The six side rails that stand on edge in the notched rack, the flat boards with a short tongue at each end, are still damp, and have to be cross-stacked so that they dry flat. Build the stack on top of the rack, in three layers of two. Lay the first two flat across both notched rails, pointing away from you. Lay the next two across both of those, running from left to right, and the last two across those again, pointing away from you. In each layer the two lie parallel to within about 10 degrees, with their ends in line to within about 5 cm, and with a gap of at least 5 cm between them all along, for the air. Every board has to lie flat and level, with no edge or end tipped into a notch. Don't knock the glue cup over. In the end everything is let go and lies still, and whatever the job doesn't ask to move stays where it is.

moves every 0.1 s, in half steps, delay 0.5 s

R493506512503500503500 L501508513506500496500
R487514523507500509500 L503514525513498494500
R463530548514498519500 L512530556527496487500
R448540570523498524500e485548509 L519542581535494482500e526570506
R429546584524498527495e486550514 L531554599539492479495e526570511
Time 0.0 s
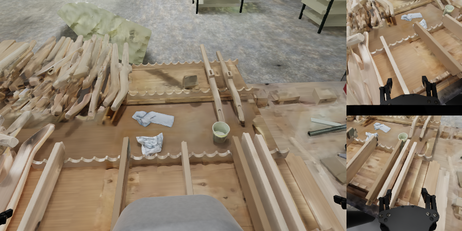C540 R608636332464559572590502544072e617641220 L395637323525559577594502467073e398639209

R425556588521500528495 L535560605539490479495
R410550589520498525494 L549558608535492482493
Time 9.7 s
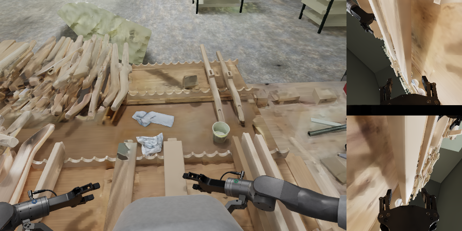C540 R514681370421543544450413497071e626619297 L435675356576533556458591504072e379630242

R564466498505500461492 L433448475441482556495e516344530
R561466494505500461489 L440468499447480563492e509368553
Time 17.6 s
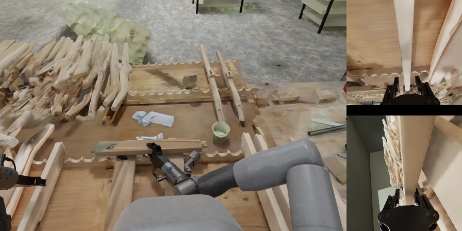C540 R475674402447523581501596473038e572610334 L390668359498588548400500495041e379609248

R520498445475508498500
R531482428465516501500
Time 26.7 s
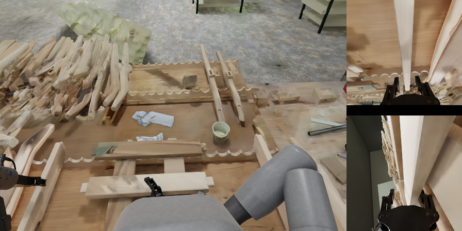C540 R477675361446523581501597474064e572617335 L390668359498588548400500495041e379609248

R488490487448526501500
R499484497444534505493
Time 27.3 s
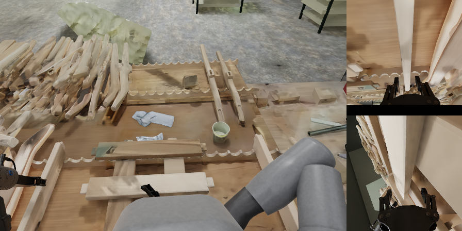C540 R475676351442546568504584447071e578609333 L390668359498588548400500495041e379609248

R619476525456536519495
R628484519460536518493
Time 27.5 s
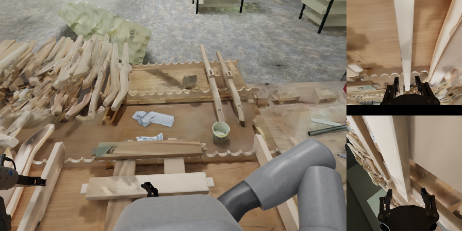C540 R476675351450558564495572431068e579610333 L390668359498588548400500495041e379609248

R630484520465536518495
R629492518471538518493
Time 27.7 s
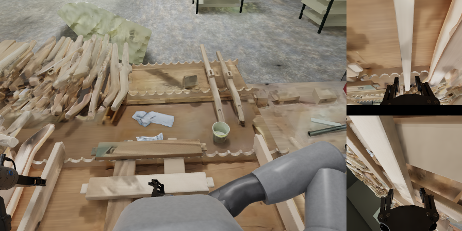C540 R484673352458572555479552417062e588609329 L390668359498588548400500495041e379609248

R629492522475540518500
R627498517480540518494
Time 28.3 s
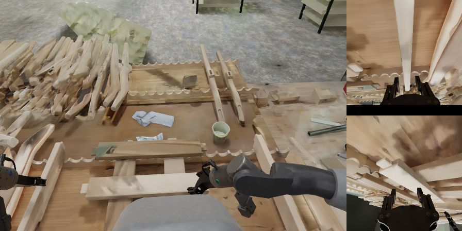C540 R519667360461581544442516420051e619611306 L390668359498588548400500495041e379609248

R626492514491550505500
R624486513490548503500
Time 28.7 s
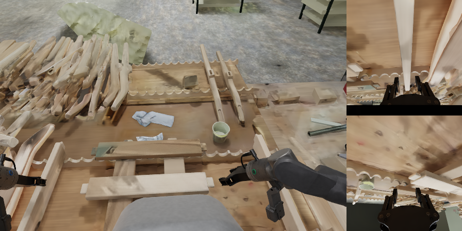C540 R550666365469581549416500446042e631618284 L390668359498588548400500495041e379609248

R601508506490534494500
R554528500490520498500
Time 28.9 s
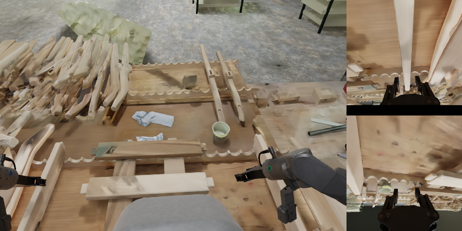C540 R560665367475582551409498458041e632619279 L390668359498588548400500495041e379609248

R512538498496506500500
R494532493
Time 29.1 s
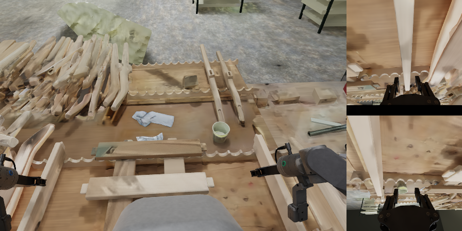C540 R577663368487585551402498479040e633619274 L390668359498588548400500495041e379609248

R493518491
R494510493
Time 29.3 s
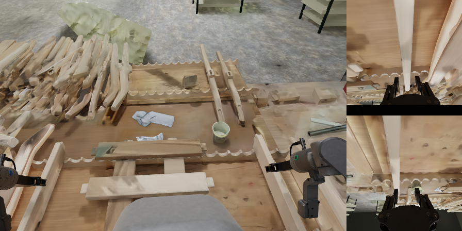C540 R585663370494586551401500489040e633619273 L390668359498588548400500495041e379609248

R494510493
R494510493
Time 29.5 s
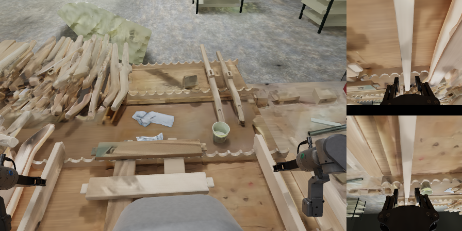C540 R590665370498587550400501495040e634620273 L390668359498588548400500495041e379609248

R493508495
R495506496
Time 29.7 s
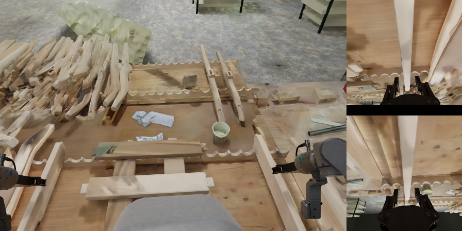C540 R590667370499587550400501495040e634620272 L390668359498588548400500495041e379609248

R496504498
hold
hold
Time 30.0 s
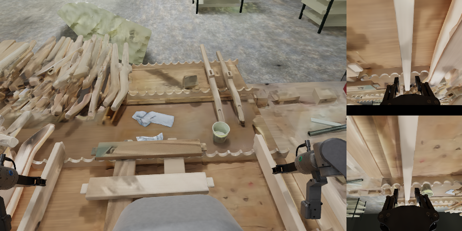C540 R590667370499587550400501495040e634620272 L390668359498588548400500495041e379609248

hold
R500510500 L500510500
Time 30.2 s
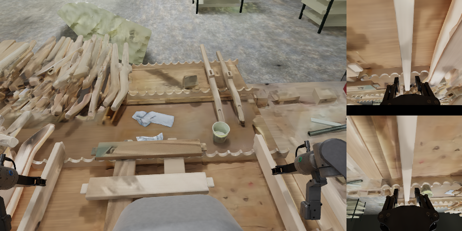C540 R590668370498587549400501495040e634620272 L390668359498588548400500495041e379609248

R500520500 L498520499
R501538498500500500489 L500538500500500500490
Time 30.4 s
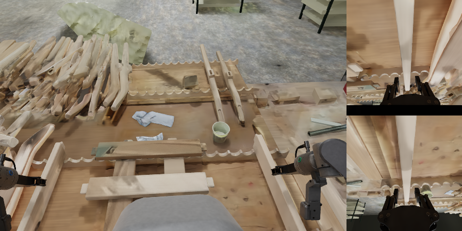C540 R590668369498587549400500495040e634620272 L390668359498588548400500495041e379609248

R501550498500500500489 L498548499500500500490
R502544494498500499490 L502542496500500500490e504484502
R502532494498500499495 L503532497498500499494e503484503
R501518498498500499471 L499518497497500501471
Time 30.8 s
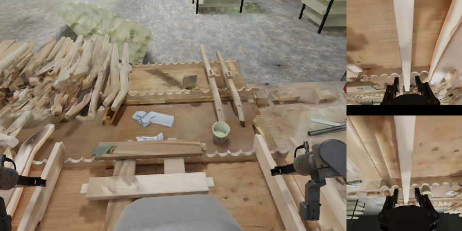C540 R589670370497587549400500495040e634620272 L390670359498588548400500495041e379609248

R501510498498500499473 L500510500500500500473
R500502500500500500480 L500502500500500500480
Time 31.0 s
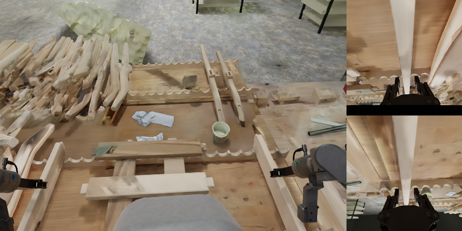C540 R589673370497587549400500495034e634620272 L389673359497587549400500495035e379609248

R500500500500500500480 L500500500500500500480
R500470500500500500480 L500474500500500500480
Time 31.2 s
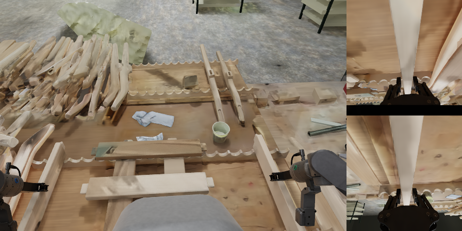C540 R589677370497587549400500495028e634621271 L390677359498587549400500495029e380608248

R500440500 L500446500
R480428511504500510490 L509432510506498490490
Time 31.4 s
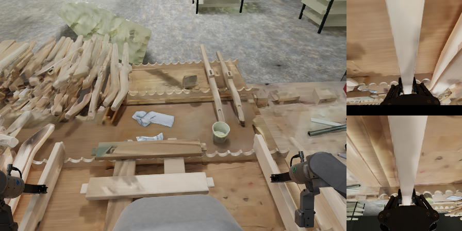C540 R589679369497587549400500495021e634621271 L390678359497588548400500495021e380608248

R459434520506502522490 L517432518510496480490e507478492
R418456527504504543490 L538446524510496465490e503486497
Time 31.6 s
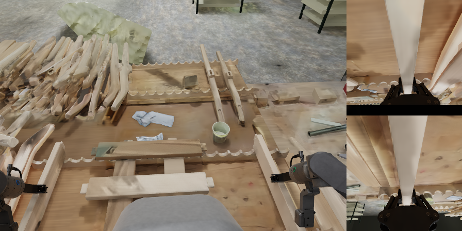C540 R589679369497587549400500495021e634621271 L390678359497587548400500495021e380607248

R387466534504504560490 L552456532512494455490
R374478533500502565490 L570466539511496446490
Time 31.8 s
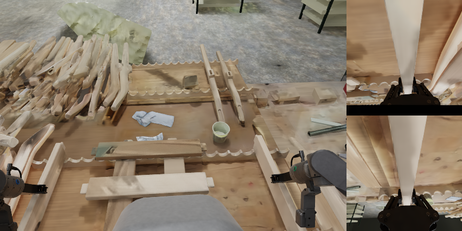C540 R589676368497588546400500495021e634620272 L390677358498588547400500495021e380607248

R379484533500504565490 L579470545509498441490
R378486535499502562490 L587474552507500440490
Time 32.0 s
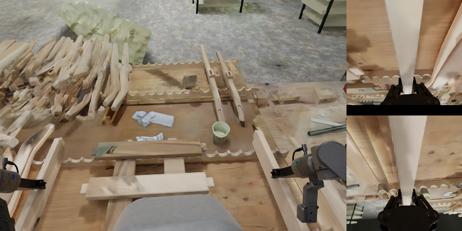C540 R586670369492588547400494495021e634620273 L392670359503587548400506495021e380606247

R378486535497502561490e491526544 L594478555505502439490e483580552
R377486537496500557490e484536556 L602484558501504438490
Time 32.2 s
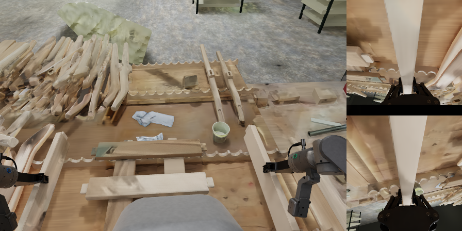C540 R576666372476584548403475496021e633620274 L397666361514585551402520493021e380605247

R373486537496498557490 L603486559501506438490
R373490537497496550490 L602492558505506439490
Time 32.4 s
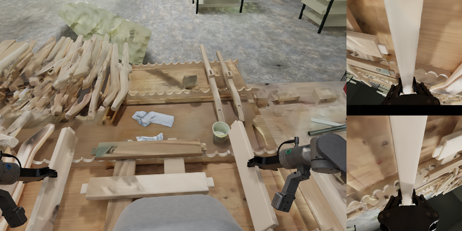C540 R562664375457576548412453497021e633619277 L405663365530579554409540493021e379608249

R374488540499494545490 L596496556504504441490
R398518532499494534490 L573516544504502454490e536604545
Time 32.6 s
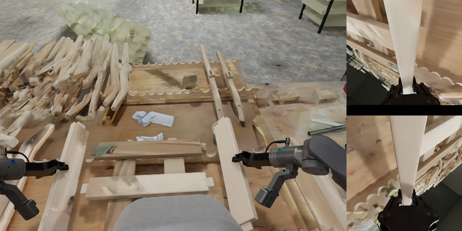C540 R549662379441565548425434498021e632620280 L414661370547569555419559494021e378616253

R426544524498496525490e461562549 L556534533503500465490e537590530
R464550514497498512490e476550523 L527534518502500479490
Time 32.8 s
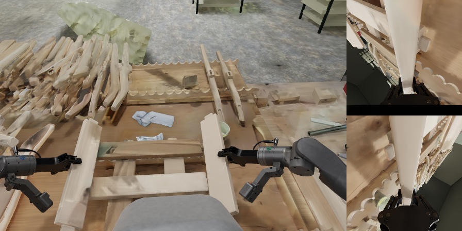C540 R536661382429552548440420499021e630624286 L425660376561558554434575494021e377627260

R488532504498500506490 L510526506501500492490
R500506504 L500506504
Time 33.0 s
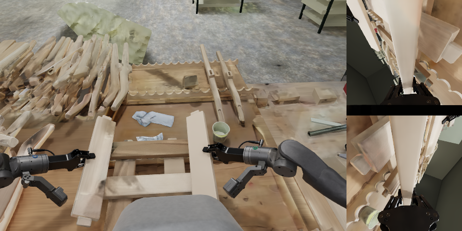C540 R523660387420539546455410498021e627628294 L435661381573544553450587496021e379640266

R498492504 L501494503
R497490503 L502492501
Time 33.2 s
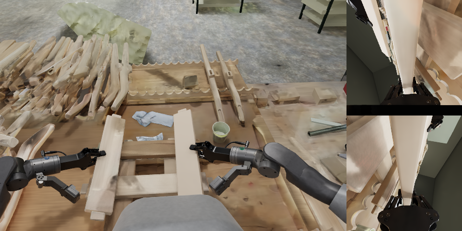C540 R514663389416530544466406498021e623632300 L442664385578533553463593497021e382650270

R497490503 L502492501
R498490504 L499492502
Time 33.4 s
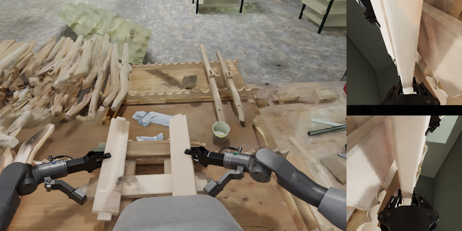C540 R511670390415528543468405500021e621637303 L444669387580529553468595497021e385655271

R499492502 L499492502
R499492502 L502492501
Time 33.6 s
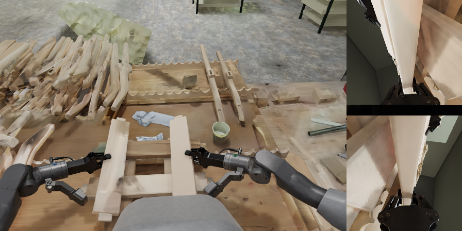C540 R511670390415528544469405500021e621637303 L444670387580528553468595498021e385656271

R499494502 L502492501
R500496500 L502494501
L499496502
hold
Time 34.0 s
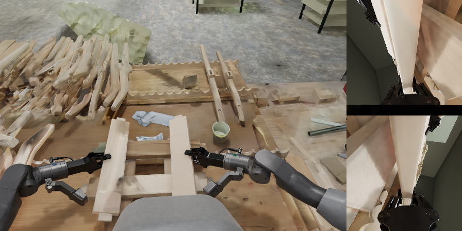C540 R511669390415528544469405499021e621637303 L444670387580528553468595497021e385656271

hold
hold
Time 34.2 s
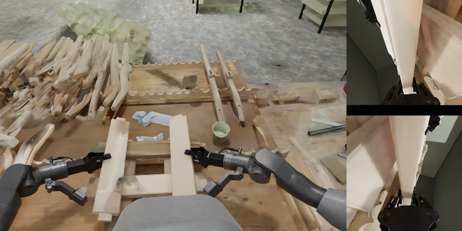C540 R511669390414528544469405499021e621637303 L444669387580528553468595498021e385656271

hold
R500504500500500500516 L500504500500500500516
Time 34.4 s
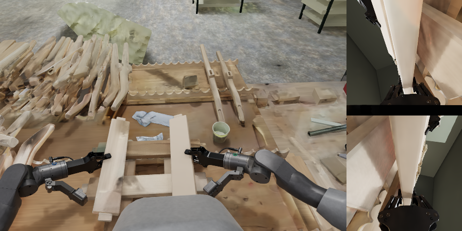C540 R511669390414527544469405499021e621637303 L444669387580527553469595498021e385656271

R500508500500500500516 L500508500500500500516
R500512500500500500529 L501514498500500500529
R500518500498500499518 L501518498497500501519
R501520498498500499530 L499520497497500501531e494488498
R501518498499500497522 L499518497497500501523e492486499
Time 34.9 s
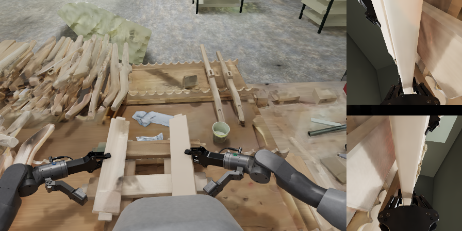C540 R511669390414527544469405499022e621637303 L444669387580527553469595498022e385656272

R513518499499500493513 L484516496498500510513
R526514500498500488500 L471510497498500514500
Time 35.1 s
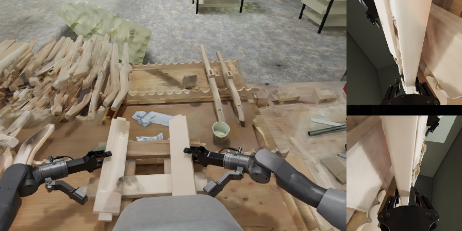C540 R511668391414526544470405498038e621637303 L444668387580526553470595499037e385656272

R556506501498500478500 L445506493497500524500
R576498498499500470500 L422502490495498535500
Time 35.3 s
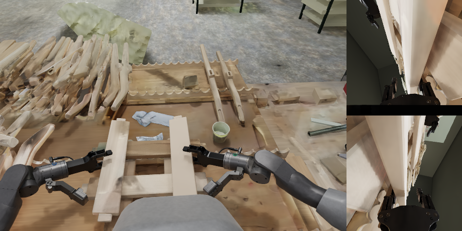C540 R510669391414526544470405498054e621638303 L444669387581525553471596499055e385656272

R570466492500502474500 L429472484497498529500
R552444482500502478500 L446448478498498521500
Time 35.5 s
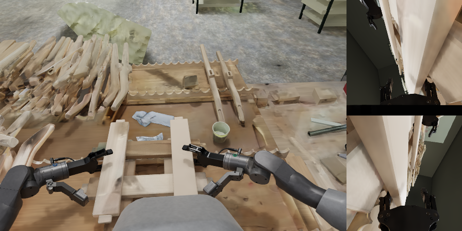C540 R511669391414526544470405497071e621638303 L444669387581526553470595499071e385655271

R535454484502500486500e514488476 L463462481498500516500
R525474491502500490500e509498484 L471482486498500514500
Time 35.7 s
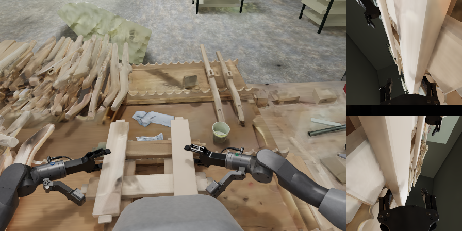C540 R514670391415531543465406497072e622636301 L441669387579530553465594499072e384653271

R514502493 L483502493497500507500
R506510496 L491510496
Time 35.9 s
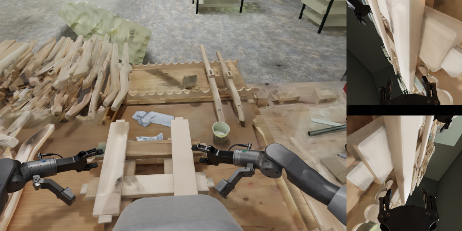C540 R523667390420541544454411498072e625632298 L432666385575540553454589498072e381646270

R503514497 L494516498e499490497
R504514500 L497516497
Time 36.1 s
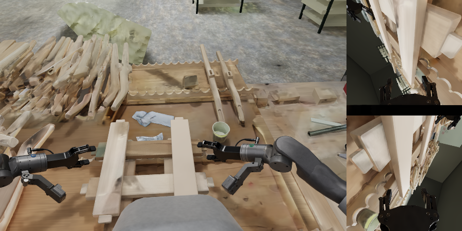C540 R526661389422544544450413497072e626630296 L429661384573542553451587498072e380643269

R504514500 L492514499498498506500
R504514500 L494514500
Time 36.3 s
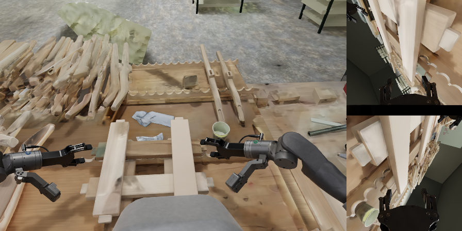C540 R528658388423545545448415496072e627629294 L427658383572544553448586499072e379640268

R503512499 L496510498
R501508498 L498508499
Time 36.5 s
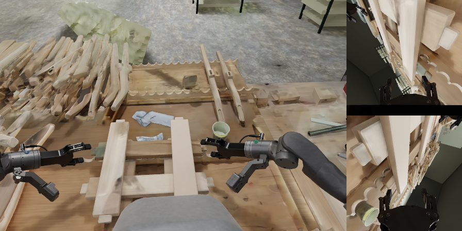C540 R528658388423545545448415496072e627629294 L427658382572544553449586498072e379640268

R501504498 L498504499
hold
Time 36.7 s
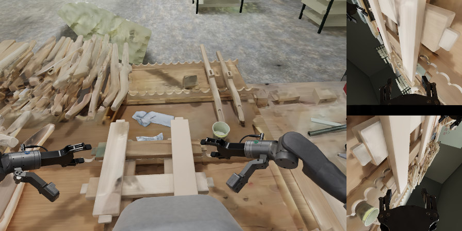C540 R528658388423545545448415496072e627629294 L427658382572545553448586498072e379639268

hold
hold
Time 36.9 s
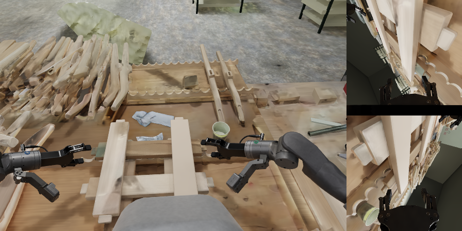C540 R528659388423546545447415496072e627629294 L427659382572546553447585498072e379639268

hold
hold
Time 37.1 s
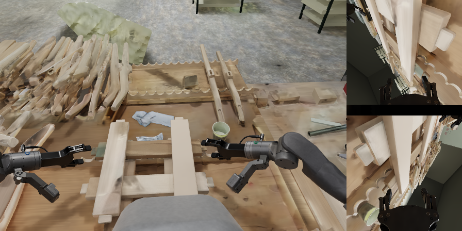C540 R528659388423546544447415497072e627629294 L426660382571546553447585497072e379639268

hold
hold
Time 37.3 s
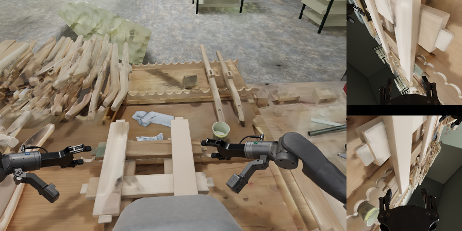C540 R528660388423546544447415497072e627629294 L426660382571546553447585497072e379639268

hold
hold
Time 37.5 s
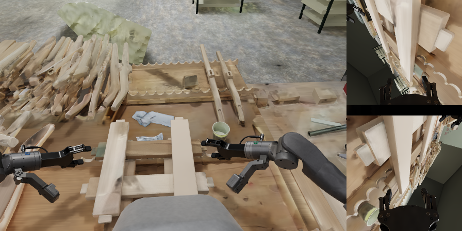C540 R528660388423546544447415497072e627629294 L426660382571546553447585497072e379639268

hold
hold
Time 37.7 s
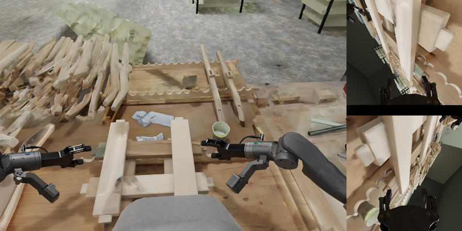C540 R528660388423546544447415497072e627629294 L426660382571546553447585497072e379639267

hold
hold
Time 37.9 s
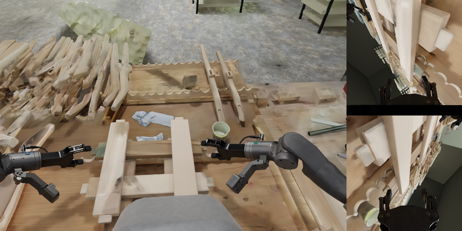C540 R528660388423546544447415497072e627629294 L426660382571546553447585497072e379639267

hold
hold
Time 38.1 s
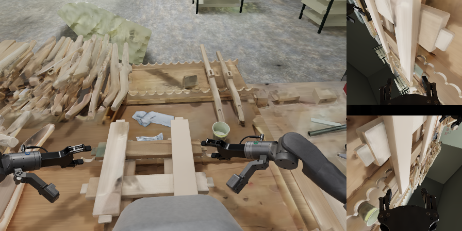C540 R528660388423546544447415497072e627629294 L426660382571546553447585497072e379639267

done
